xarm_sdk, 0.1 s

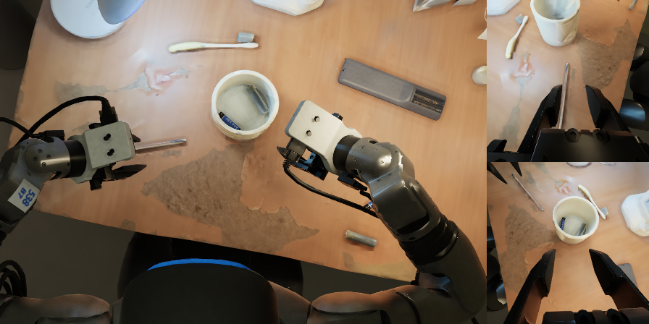R 232 -122 109, 33 55 -77, 86 -51 1, 50. L 207 105 69, 11 -68 -73, -97 -23 7, 36. Camera 151 3 852, 5 -7 -100, -1 -100 7
right.set_servo_cartesian([231.6, -121.9, 108.9, 179.3, -39.6, 60.1])
right.set_gripper_position(520)
left.set_servo_cartesian([207.0, 105.4, 69.1, 174.8, -43.2, -73.1])
left.set_gripper_position(373)

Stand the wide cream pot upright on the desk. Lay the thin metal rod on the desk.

right.set_servo_cartesian([234.7, -68.9, 100.6, 180.8, -36.1, 59.2])
right.set_gripper_position(524)
left.set_servo_cartesian([210.0, 155.9, 62.2, 179.0, -44.6, -79.3])
left.set_gripper_position(378)
